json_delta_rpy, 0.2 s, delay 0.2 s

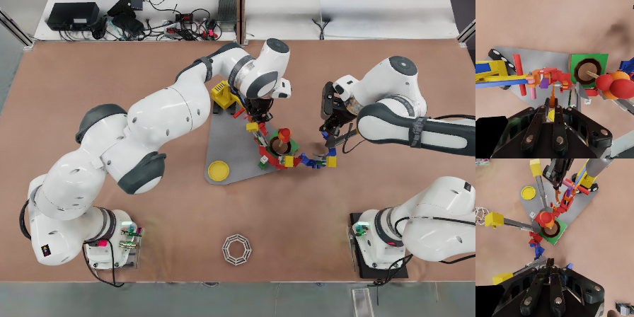R 333 -293 243, 1 24 -97, 98 -19 -3, 0. L 399 -43 183, -11 12 -99, -72 -69 0, 11. Camera -83 20 1058, 34 0 -94, 0 -100 0

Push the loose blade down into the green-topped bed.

{"left": {"position": {"x": -0.1, "y": -0.3, "z": 0.0}, "grip": 0.00}}
